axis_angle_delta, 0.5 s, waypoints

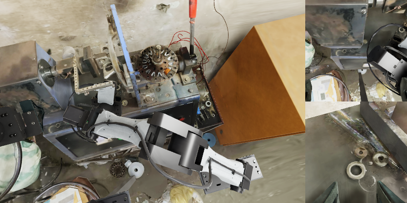R 389 99 335, 75 -34 -57, -40 -92 1, 42. L 278 281 616, 47 1 -88, 1 -100 -1, 98. Camera 122 17 1015, 28 -7 -96, -26 -97 0

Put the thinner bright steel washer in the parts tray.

right position: 0.6 0.1 -0.7; rotation: -0.84 0.20 0.51 0.8; gripper: 4.1
left position: 0.0 0.0 0.0
